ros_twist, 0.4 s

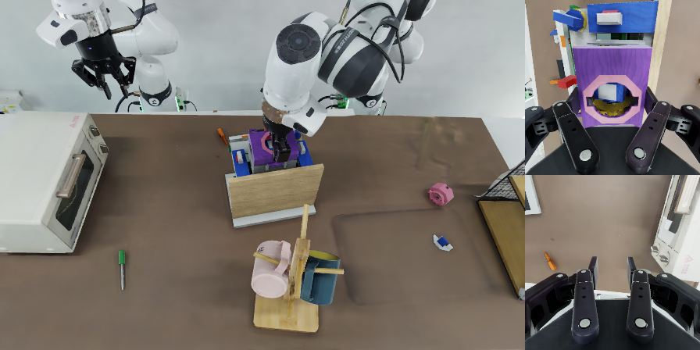R 401 -367 344, 0 0 -100, 12 -99 0, 36. L 492 15 259, -22 -5 -97, 96 18 -23, 76. Camera 1031 -35 884, -58 3 -81, 1 100 2

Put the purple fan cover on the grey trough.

right_twist: {linear: {x: 0.000, y: 0.000, z: 0.000}, angular: {x: 0.00, y: 0.00, z: 0.00}}
right_gripper: {position: 0.037}
left_twist: {linear: {x: 0.002, y: -0.003, z: 0.000}, angular: {x: 0.00, y: -0.02, z: 0.00}}
left_gripper: {position: 0.088}
